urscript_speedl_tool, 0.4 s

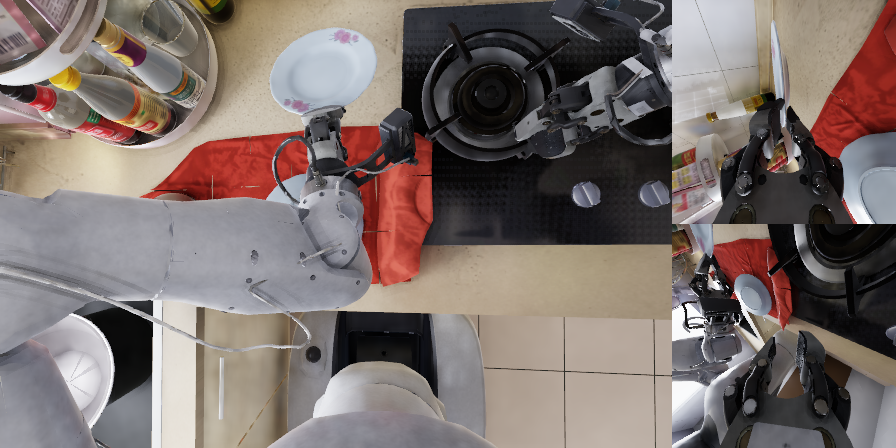R 179 523 120, -61 77 -21, 79 60 -9, 29. L -89 584 172, -12 53 84, 15 84 -52, 2. Camera 700, -12 99 2, 99 12 0

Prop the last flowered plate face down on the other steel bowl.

speedl(in_tool([0.000, 0.000, 0.000, 0.00, 0.00, 0.00]), a=5) # right
rq_move(191) # right
speedl(in_tool([-0.169, -0.076, -0.127, -0.63, 0.39, -1.04]), a=5) # left
rq_move(255) # left
